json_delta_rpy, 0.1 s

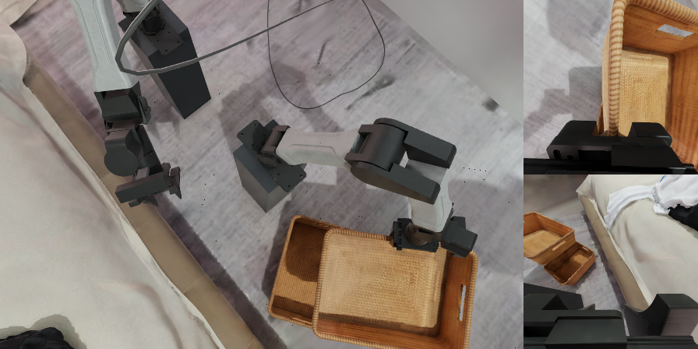R 261 174 478, 28 68 -67, 92 -39 -1, 55. L -114 621 337, -4 26 -96, 77 63 13, 14. Camera 172 411 1252, -15 -17 -97, -75 66 0

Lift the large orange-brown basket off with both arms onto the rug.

{"right": {"position": {"x": 1.1, "y": -1.8, "z": 1.6}, "grip": 0.73}, "left": {"position": {"x": -3.9, "y": 1.4, "z": -0.3}, "rotation": {"roll": 0.0, "pitch": 0.0, "yaw": 3.6}, "grip": 0.00}}
